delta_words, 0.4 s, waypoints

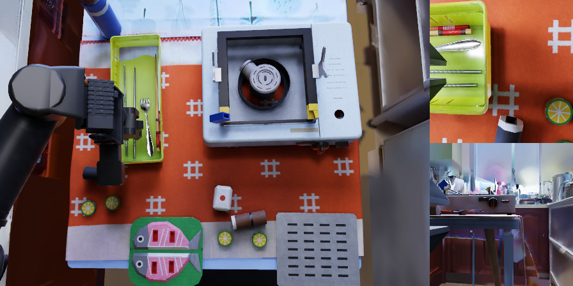R 206 840 -201, 0 0 100, 0 100 0, 26. L -208 800 174, 0 100 1, -100 0 -4, 15. Camera 843, -2 98 19, 100 2 0

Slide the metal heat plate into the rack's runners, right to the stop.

R right 2 away 3 tipaway 0 L right 0 tipaway 0
